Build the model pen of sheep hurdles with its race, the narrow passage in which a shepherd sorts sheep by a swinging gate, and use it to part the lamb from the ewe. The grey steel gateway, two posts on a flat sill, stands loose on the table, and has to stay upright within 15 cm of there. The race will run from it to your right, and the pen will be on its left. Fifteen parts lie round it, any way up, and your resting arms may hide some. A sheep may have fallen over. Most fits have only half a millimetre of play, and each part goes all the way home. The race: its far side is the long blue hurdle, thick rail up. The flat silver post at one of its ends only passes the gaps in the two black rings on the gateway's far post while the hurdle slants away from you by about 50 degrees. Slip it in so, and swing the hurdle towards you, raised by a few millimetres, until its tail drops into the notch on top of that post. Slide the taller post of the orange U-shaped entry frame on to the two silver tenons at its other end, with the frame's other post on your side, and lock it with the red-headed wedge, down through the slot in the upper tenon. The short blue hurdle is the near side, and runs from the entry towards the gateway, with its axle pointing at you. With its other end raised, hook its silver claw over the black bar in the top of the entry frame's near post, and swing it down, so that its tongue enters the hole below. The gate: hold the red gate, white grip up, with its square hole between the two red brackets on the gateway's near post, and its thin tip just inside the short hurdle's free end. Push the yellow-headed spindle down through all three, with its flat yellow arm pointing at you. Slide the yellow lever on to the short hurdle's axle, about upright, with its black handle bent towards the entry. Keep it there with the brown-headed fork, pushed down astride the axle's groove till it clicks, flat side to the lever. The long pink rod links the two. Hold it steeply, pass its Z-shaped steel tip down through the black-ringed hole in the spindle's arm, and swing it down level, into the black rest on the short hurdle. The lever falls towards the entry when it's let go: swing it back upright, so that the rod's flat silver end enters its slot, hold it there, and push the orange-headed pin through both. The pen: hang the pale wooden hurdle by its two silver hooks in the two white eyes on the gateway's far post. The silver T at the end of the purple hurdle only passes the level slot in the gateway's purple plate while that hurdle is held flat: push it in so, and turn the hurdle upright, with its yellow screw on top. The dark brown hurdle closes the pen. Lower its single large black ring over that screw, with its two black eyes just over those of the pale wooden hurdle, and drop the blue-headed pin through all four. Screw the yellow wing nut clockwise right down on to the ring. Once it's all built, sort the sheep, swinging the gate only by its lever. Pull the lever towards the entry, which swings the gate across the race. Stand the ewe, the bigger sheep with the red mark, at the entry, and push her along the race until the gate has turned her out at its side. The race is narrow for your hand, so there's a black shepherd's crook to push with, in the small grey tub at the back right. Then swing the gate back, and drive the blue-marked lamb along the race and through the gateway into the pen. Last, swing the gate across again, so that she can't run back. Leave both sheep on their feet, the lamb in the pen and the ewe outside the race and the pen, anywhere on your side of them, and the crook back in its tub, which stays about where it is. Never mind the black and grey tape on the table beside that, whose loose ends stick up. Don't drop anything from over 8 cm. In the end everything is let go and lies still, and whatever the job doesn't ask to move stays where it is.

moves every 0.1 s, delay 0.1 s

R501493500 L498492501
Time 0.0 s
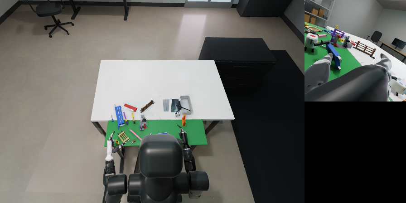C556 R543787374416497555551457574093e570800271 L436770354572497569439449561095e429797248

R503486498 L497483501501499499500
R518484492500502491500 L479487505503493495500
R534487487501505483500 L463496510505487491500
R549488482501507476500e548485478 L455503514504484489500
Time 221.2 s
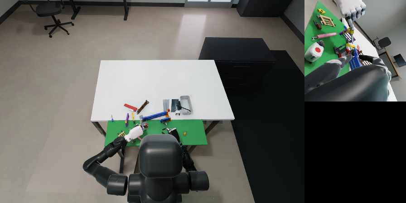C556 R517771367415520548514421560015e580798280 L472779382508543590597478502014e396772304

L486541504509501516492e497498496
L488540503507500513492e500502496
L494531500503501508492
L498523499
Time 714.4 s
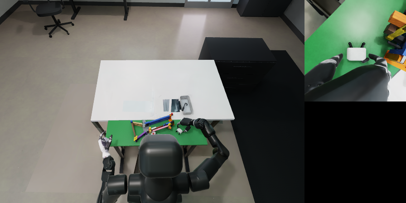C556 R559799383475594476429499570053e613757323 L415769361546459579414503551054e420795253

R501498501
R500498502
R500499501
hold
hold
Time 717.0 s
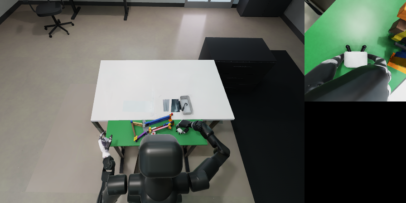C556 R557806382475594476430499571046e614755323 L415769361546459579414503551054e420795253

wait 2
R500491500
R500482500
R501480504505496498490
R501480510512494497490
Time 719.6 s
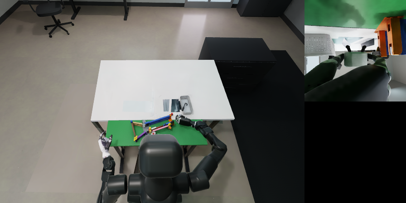C556 R558795411471540587405496470046e609754329 L415769361546459579414503551054e420795253

R498515504505497498490
R499519502
R498513499
R499508499e495509498
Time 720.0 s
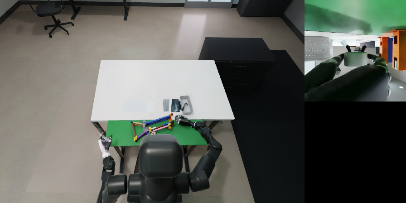C556 R558800413468534588406500466046e604758331 L415769361546459579414503551054e420795253

R499503499e498506498
hold
R500502499
R501502500
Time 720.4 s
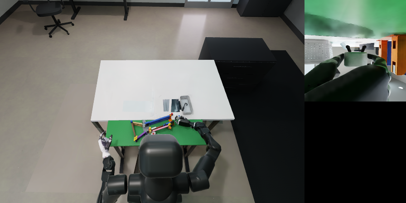C556 R557801413468534588406501466046e603760331 L415769361546459579414503551054e420795253

hold
hold
hold
hold
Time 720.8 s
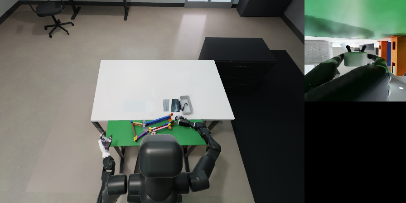C556 R557802413468535588406500466046e603760331 L415769361546459579414503551054e420795253

hold
R499503500500499498490
R498506500500498497490
R498505500500498497490
R498504499
R499502500
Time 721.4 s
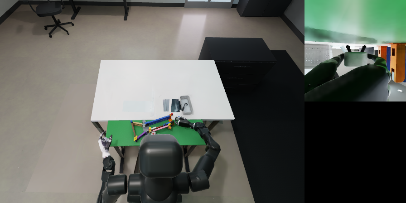C556 R558804412468536588406502465046e602761331 L415769361546459579414503551054e420795253

R500502500
R499502500e496507498
R499502500e496508497
R499502500
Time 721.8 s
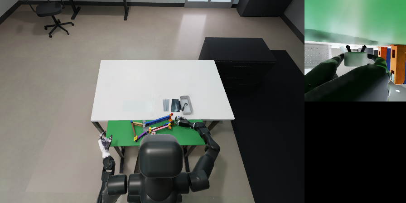C556 R557804413468536588407504464046e601761331 L415769361546459579414503551054e420795253

R499504499
R499503499
R500503499
R500503499
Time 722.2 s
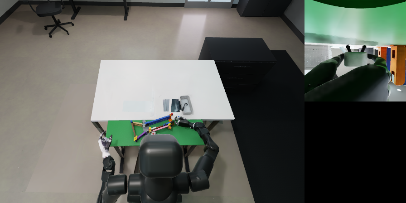C556 R557805413468535588406503465046e600763331 L415769361546459579414503551054e420795253

R500502499
R500500500
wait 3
R500501500500500500520
R500501500500500500520
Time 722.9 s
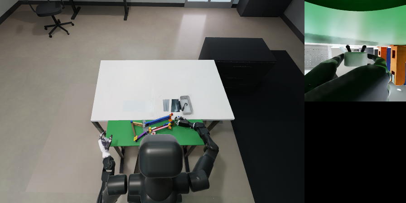C556 R557805413468535588407503465046e600763331 L415769361546459579414503551054e420795253

R500500500500500500516
R500500500500500500505
hold
hold
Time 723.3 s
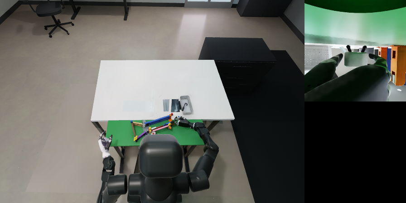C556 R557805413468535588406503465054e601763331 L415769361546459579414503551054e420795253

hold
R503494494
R507488488500501500500
R510486483
R513487481
R509492487
